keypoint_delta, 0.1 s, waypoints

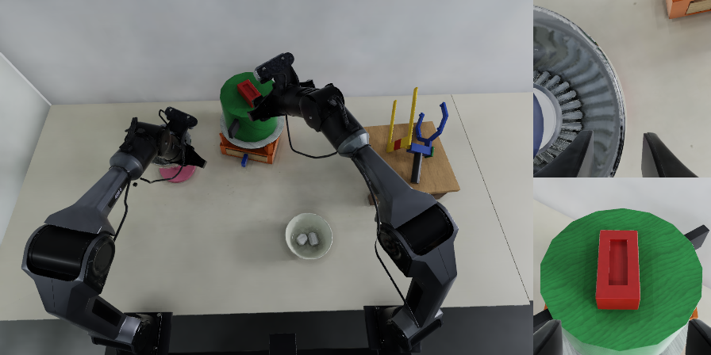R 0 566 491, -42 63 65, 83 0 55, 66. L -228 702 418, 2 92 38, 90 15 -41, 26. Camera 857, -1 90 44, 100 1 0

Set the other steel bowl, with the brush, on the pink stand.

R500500499504499505497499499 L505452467519505488475495510
